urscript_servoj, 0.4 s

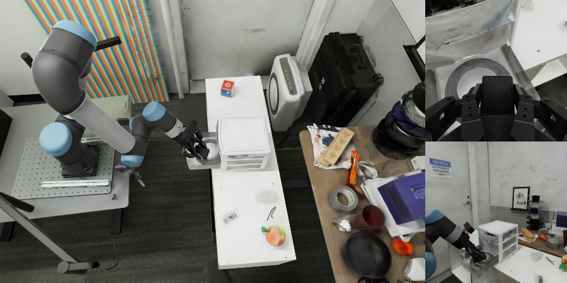R joints -193 -66 136 -199 -97 8, 547 -22 74, 59 -26 -77, -40 -92 0, 43. Camera 573 -531 1134, 2 46 -89, 100 -7 -1
servoj([-3.3759, -1.1599, 2.3798, -3.4799, -1.6854, 0.1380])
rq_move(126)

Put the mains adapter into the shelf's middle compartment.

servoj([-3.1489, -1.3710, 2.4629, -3.2453, -2.0406, 0.6048])
rq_move(246)
